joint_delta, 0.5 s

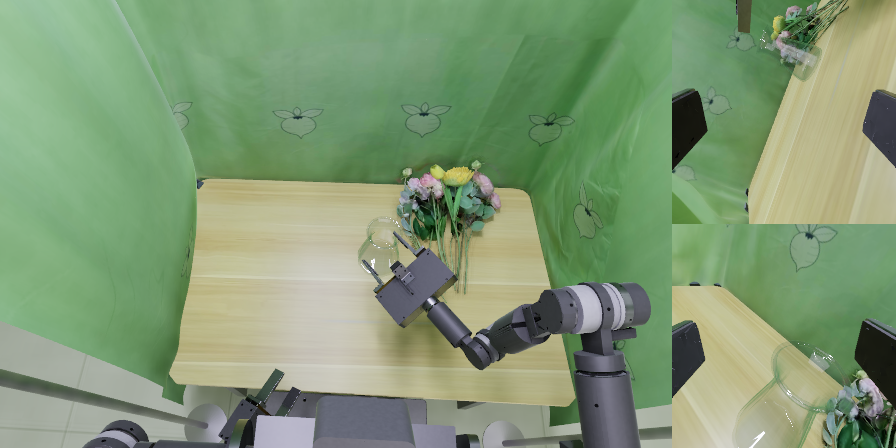R joints 19 98 97 107 -27 -75 -24, 463 -61 227, 78 60 -20, 63 -70 35, 86. L joints -35 -61 161 -119 139 51 -38, 173 141 124, 88 -46 -8, -26 -35 -90, 86. Camera 39 35 1246, 43 1 -90, 5 -100 1

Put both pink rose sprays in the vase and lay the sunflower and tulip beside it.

R439494524526615496623500
